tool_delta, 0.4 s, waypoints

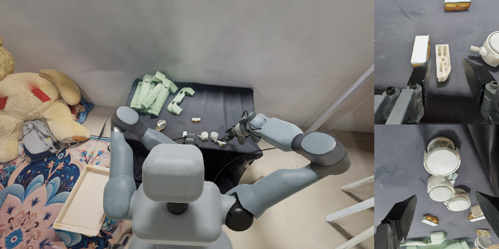R 213 1029 628, -40 87 30, -61 0 -79, 71. L 17 1053 623, 4 60 80, 100 -1 -5, 38. Camera 1115, 0 82 57, 100 0 0

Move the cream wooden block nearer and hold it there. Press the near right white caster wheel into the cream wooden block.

R512500520499500497501 L494498515502500499501
